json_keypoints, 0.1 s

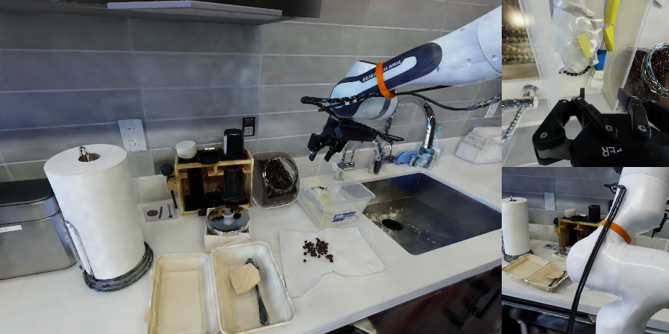R 744 -179 175, 28 7 -96, 29 94 15, 63. Camera 246 501 550, 71 -53 -46, -58 -81 3
{"arm": {"points": [710.5, -186.8, 290.2, 732.1, -218.0, 168.9, 756.6, -139.3, 181.8]}}

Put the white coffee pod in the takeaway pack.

{"arm": {"points": [734.3, -199.3, 266.7, 756.7, -226.5, 144.7, 786.6, -150.4, 161.7]}}
